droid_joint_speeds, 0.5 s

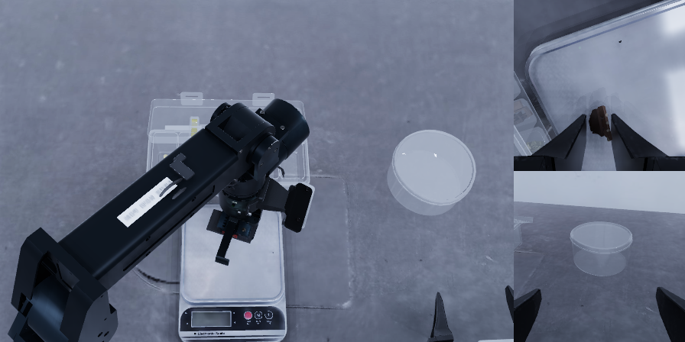R joints 0 1 1 -13 -5 -3, 238 -291 112, 97 8 -22, 9 -99 4, 88. L joints -41 133 126 -81 -1 66, 353 13 66, 0 0 -100, -96 28 0, 17. Camera 8 14 892, 46 -3 -89, 2 -100 4

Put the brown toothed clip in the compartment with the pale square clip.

[0.00, 0.00, 0.00, 0.00, 0.00, 0.00, 0.00, 0.00, 0.05, 0.31, -0.24, 0.00, 0.00, 0.86]
